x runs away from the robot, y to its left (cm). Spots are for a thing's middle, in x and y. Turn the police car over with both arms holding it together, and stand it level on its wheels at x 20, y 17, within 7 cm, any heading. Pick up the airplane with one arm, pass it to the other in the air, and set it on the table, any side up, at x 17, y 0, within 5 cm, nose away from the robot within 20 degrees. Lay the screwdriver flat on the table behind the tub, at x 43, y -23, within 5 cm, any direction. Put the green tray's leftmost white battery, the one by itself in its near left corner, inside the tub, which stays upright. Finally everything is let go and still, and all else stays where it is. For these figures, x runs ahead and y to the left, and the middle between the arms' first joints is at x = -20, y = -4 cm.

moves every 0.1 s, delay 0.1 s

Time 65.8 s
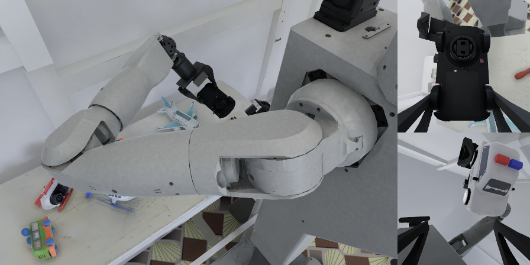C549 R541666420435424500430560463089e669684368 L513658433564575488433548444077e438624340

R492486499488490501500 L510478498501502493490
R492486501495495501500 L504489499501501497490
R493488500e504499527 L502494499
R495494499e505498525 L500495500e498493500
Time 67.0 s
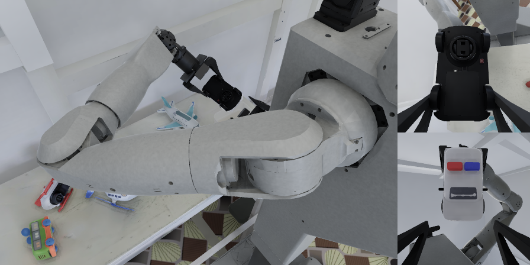C549 R537661418435424503435554446089e674683382 L517651433570570487436554446077e437621340

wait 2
R497498501
R494496501501500501500
R488490502e493503520
R483485503502501501500e490504525
R481481504503500501500
R484479507
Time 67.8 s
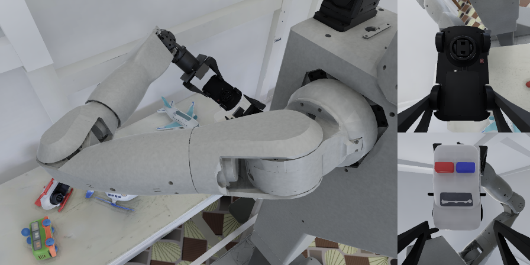C549 R532657418436423503434553446089e670684386 L517651433570570487436554446077e437621340

R488484503
R492488501
R496495500500500500473e499499509
R498499499500500500473e502498510
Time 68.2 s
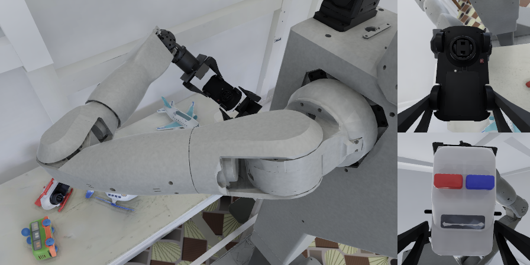C549 R527651420436423502434553448083e667686389 L517651433570570487436554446077e437621340

R500499500501500500485 Le498495500
R501500501501500499487 Le498495500
R500500501503499499487 L500498500502499500490
R500499502505499500487 L499498500505499500490
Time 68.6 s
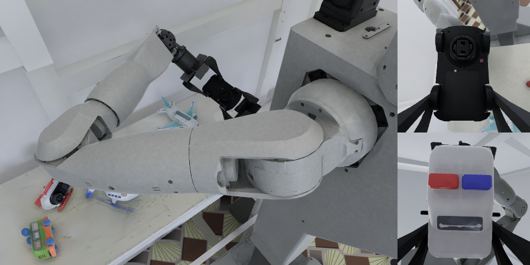C549 R527651420436423502434553448076e667685392 L517651433570570487436555446077e437620340

R499500504512498499490 L498495501511497499490
R498501505517496499490 L497494501516496499490
R498501507521495499490e499490548 L495493501520494498490
R497500508523494499490e499486556 L495492499522494498490
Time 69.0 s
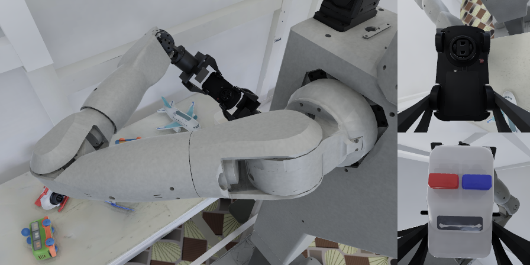C549 R527651421436424487435562456076e666684399 L516649433571571502438564455077e436621333

R497500509524494498490 L496492498522494498490e503517460
R498500510524494498490 L496493498522494498490e505517461
R498501509523494499490e497480550 L497496496521495499490
R498502508522494498490e496477552 L497498495521494498490
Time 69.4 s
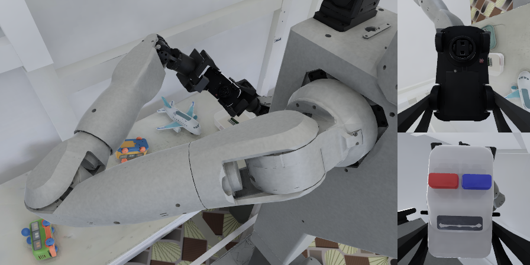C549 R526650424437433459439574473076e665679418 L514644434570565529441576473077e437626319

R498501510522494499490e496474552 L497497496520494498490
R498499512523494500490 L498496497520495499490
R498498513523494500490 L498497497520495499490
R498498512522494499490e492473542 L498498496519495499490
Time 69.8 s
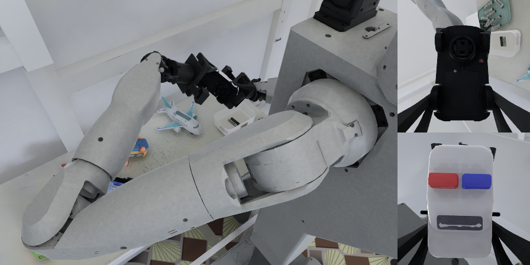C549 R524651427441450437441580492076e662671435 L512642434567552553443582493076e439630305

R497499511522494500490e492469544 L499499494520495499490
R498498513524494500490e491467544 L499499495521494499490
R497495516527493501490e488466542 L499496497523494500490
R496493517528493501490e486465541 L499495497524494501490
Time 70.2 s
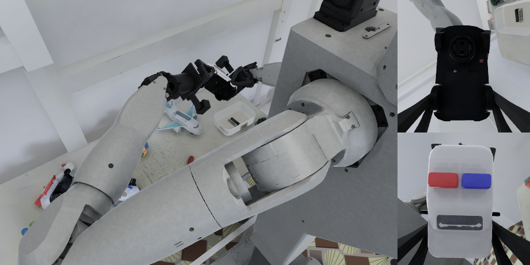C549 R523652430446470421441580511076e659663448 L511641433563533570443581512076e442631293

R496492518529493501490e485464539 L499496498524494501490
R495491518530492501490e484463538 L499497497524494501490
R495490518530492502490e483462536 L499497498525494501490
R494489519531492502490e483461534 L499497498525495501490
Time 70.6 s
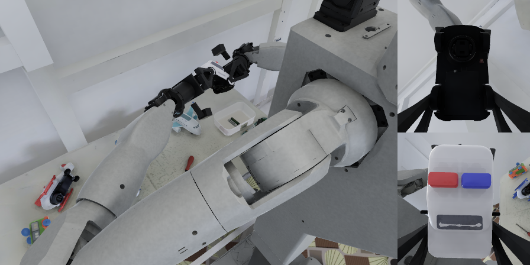C549 R522650434452497412438572531076e654652460 L509640433556508583440573533076e445633285

R494488519531492502490e483460532 L500499499525495502490
R494487519532492502490e484459530 L501499499525495502490
R494486519532492502490e485458528 L501499500525495502490
R494485518532493503490e485459526 L501499500525496503490
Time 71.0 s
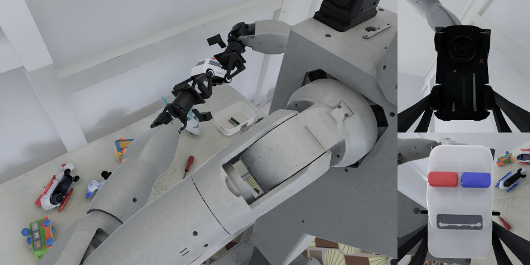C549 R520649439460526412434557548076e649641469 L507639433548480585435557551076e450639283

R494484517532493503490e486459524 L502499501525496503490
R494484517532493503490e487460521 L502500501525496503490
R494484516532494503490e488461519 L502502501525496503490
R494484515531494503490e489463516 L502503502525496503490
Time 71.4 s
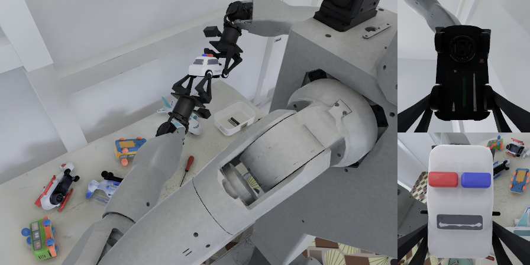C549 R517645444465555424428535559076e644629477 L506638434543452576429534562076e456651287

R494485514528495503490 L503503503522497503490e527538520
R494486511523496503490 L502503503519498502490e529536519
R497490508515498502490 L503505502513499501490
R499495505510498502490 L505506501508500501490
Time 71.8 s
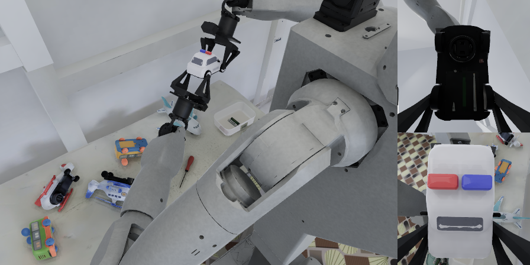C549 R515641447467577445423512563076e640618481 L505636435542432560425511565076e465663294

R499497503504499501490 L504504501
R499496503 L504503500e507506501
R499497503e502494501 L504503500e506505499
R500497503e502494501 L505504499
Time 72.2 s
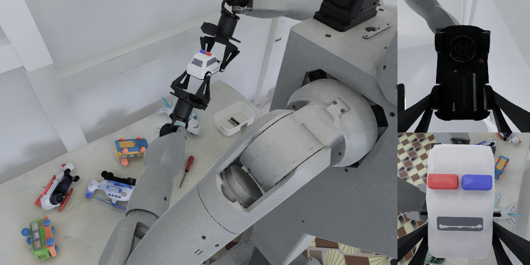C549 R515641448467580449423509563076e640616482 L504637435542429557424507565076e468667297

R501497503 L505504500
R500498502 L504502500
R500498502 L504502500
R500498501 L503502499
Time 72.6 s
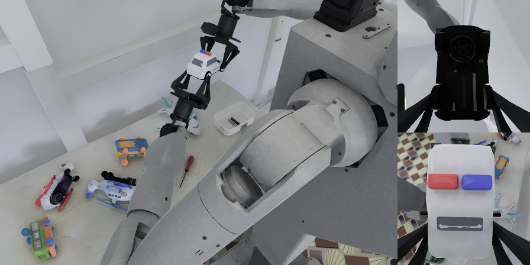C549 R515641448468580449423509563076e640615482 L505637435541429557424508565076e468667297

R500498501 L503502499
L502502499
L502501499
L502501499
L502502499499501500514
L502502499499501500513
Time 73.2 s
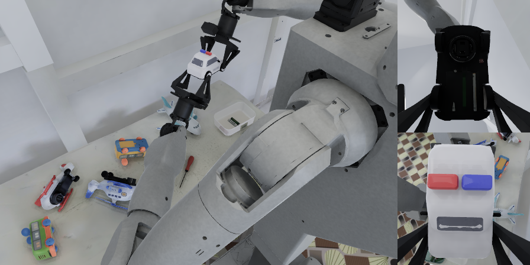C549 R515641448468580449423509563076e640615482 L505637435542429557424507565077e469668297

L499504497500500499510
R499502499 L492503497e510506494
R499503499 L489509492e511506489
R499503500e501493502 L487517488
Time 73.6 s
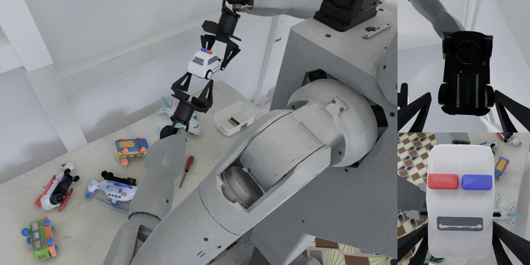C549 R515639448467580449422508562076e640614482 L505639433544430556426507567088e470668295

R501502499e502491502 L483521486497499497500
L475519486494499495500
L466510493488501491500e496489478
L461502499483502487500e491484480
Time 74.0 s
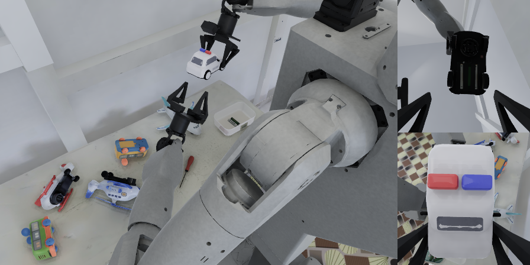C549 R515640449467580450423508563076e640613483 L500647428542431559428515568088e471667288

R501502499 L459494505479503482500
L461489507477505480500
R497506497501499500490e498494502 L458485508477504479500
R494510495501498501490e495495502 L457485509478504480500
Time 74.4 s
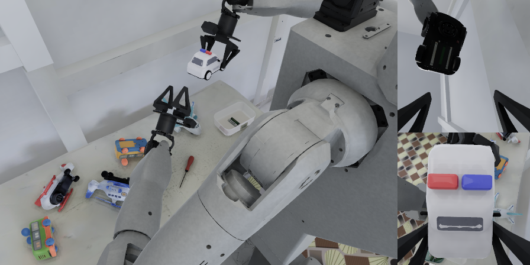C549 R515640448467580449423508563076e640612483 L485646429530442576442553562088e465658281

R487522488501495501490 L460487508479504480500
R482532481501493500490 L461489508480503480500
R474546472502491500490 L463488507482503481500
R472556465501489500490 L463488507483503481500
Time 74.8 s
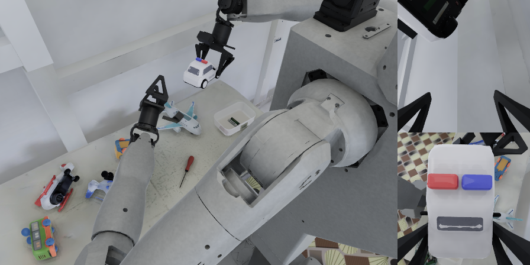C549 R510649446469581450419505558076e635614483 L470643432520460589468583545088e458647276

R470559463501488500490 L463489507483503481500
R470557465501488500490 L464490506484503482500e490482498
R469555465502488500490 L465490506486503483500e491485500
R468553465502488501490e454533483 L464492506486503482500
